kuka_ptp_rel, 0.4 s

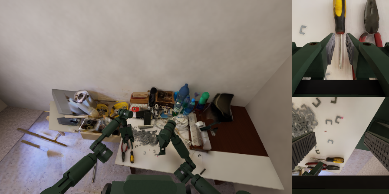R joints 152 -121 62 72 27 -130 -43, 388 -84 149, -4 17 -98, -98 -22 0, 85. L joints -151 -111 119 -30 -39 106 140, 440 141 52, -42 -19 -89, -11 98 -16, 21. Camera -40 20 1185, 69 0 -72, 2 -100 2

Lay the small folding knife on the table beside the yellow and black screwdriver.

R: GRIP(85.2)
L: PTP_REL {A1 -0.81, A2 0.09, A3 -0.48, A4 -1.92, A5 -0.45, A6 2.44, A7 -1.28}
L: GRIP(39.8)
